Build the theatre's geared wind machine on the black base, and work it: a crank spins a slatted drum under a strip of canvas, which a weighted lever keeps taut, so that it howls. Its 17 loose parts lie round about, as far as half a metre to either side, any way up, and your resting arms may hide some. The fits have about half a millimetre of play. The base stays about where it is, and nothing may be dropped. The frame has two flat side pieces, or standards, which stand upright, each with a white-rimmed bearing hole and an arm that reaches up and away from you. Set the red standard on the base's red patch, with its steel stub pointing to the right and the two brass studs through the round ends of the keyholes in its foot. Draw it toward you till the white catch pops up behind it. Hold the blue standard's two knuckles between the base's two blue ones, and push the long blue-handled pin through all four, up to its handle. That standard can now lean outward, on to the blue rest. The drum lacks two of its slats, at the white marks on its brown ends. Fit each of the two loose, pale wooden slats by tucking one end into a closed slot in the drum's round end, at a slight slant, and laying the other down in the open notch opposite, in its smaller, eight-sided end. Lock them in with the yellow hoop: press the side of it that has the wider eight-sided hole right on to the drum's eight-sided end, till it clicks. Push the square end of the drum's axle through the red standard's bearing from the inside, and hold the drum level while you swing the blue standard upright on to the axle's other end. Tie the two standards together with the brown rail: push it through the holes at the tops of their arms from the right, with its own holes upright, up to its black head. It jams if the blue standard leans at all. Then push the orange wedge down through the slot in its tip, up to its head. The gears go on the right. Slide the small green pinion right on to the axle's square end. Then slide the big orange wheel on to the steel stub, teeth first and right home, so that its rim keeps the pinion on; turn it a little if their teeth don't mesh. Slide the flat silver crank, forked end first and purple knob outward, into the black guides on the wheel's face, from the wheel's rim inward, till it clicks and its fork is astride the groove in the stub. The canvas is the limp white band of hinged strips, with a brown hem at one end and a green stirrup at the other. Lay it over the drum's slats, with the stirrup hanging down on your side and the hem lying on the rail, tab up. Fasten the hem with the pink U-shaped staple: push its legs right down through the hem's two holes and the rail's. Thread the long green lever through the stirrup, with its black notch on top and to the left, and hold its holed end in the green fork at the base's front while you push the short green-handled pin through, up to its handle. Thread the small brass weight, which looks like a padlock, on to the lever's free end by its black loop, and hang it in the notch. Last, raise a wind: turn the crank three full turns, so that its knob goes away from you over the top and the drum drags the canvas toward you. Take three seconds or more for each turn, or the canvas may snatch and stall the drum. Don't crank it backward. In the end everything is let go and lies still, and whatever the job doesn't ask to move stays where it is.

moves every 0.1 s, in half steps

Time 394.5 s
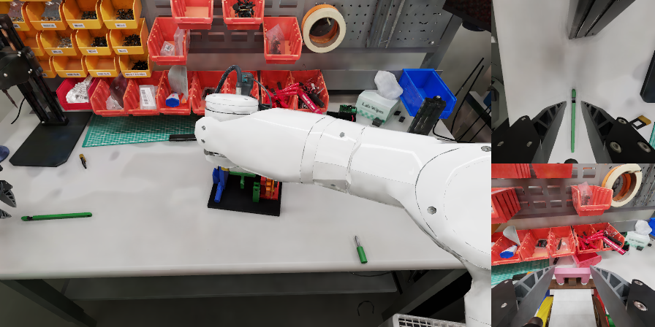C548 R504613396511549586599502486056e557558285 L357657348498598518492482598022e410568280

R500510498
R500512498
R500510498
R500508498
R498506500
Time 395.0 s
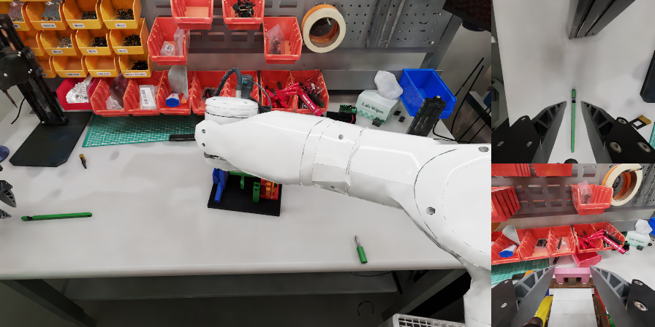C548 R504614396511549586599502486056e557558286 L357657348498598518492482598022e410568280

R500506500
R500504498
R500504498
R500504498
R500500500
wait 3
R500500500500500500514
R500500500500500500510
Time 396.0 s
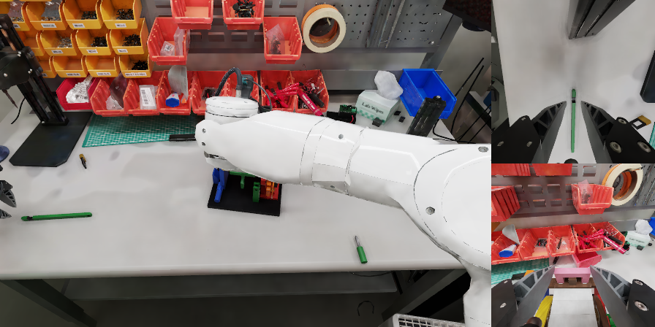C548 R504614396511550586599502486061e557558286 L357657348498598518492482598022e410568280

R500500500500500500508
hold
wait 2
R499490488
R498484478
R498484484
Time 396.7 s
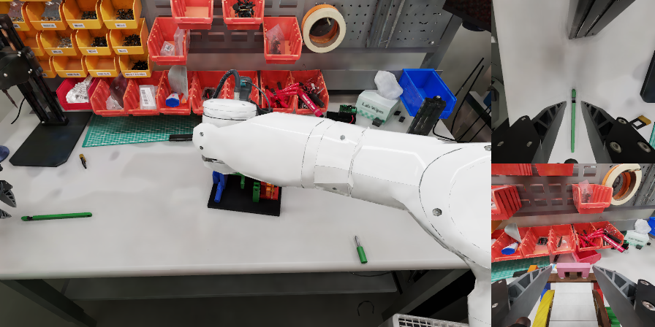C548 R503613393511550586599502487065e557557285 L357657348498598518492482598022e410568280

R501484486
R500486484
R498484484
R501486486
R501486488
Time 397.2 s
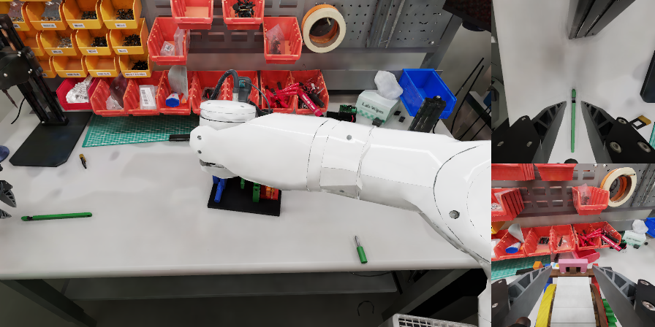C548 R503611389511550586599502487065e559555284 L357657348498598518492482598022e410568280

R499486488
R499486488
R501488490
R502492496
R502494500
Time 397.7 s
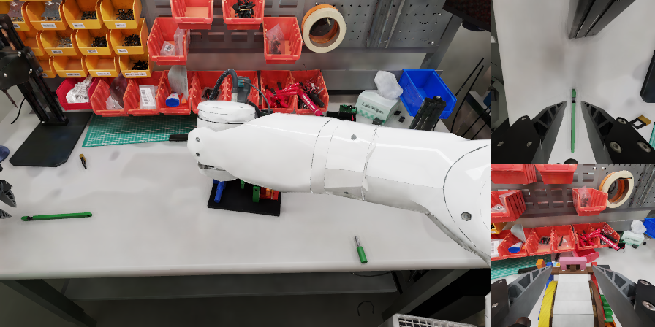C548 R502610387511550586599502487065e560553283 L357657348498598518492482598022e410568280

R502494502
R502494502
R502496500
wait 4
R522500480496498500465 L498512502
R542500458494496499465 L498526504
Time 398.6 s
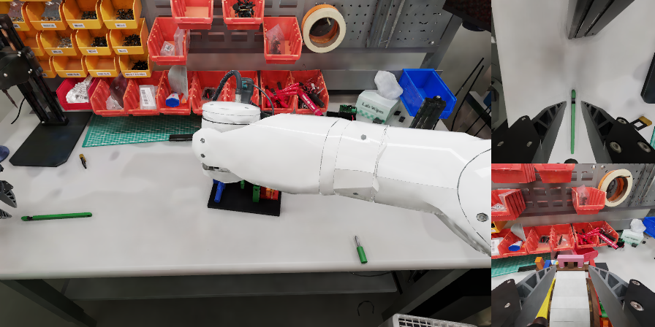C548 R505610384510551585599502487043e563552282 L357658349498598518492482598022e410569280

R556496452492496499478 L499534506
R537496468494498501500 L498522502
R539496468496498500500 L496518502
R546500455492494499500e566500479 L496522504
R557498450492494499500e576502474 L498528502
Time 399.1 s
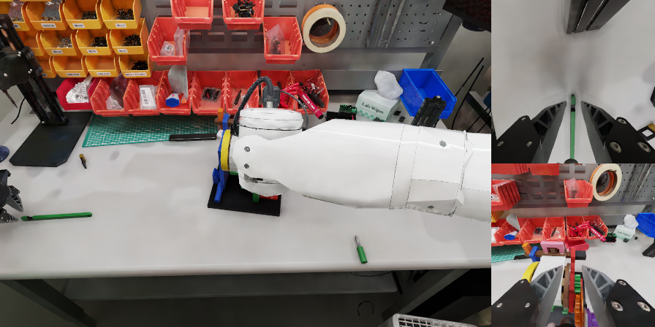C548 R516610374507556582600500491030e578549276 L356664350498598517492482598022e410574282

R537498470 L498516502
R537500468494498499500 L498512502
R544500455492496499500 L498514502
R555496450492496499500 L498518500
R539496468 L498512500
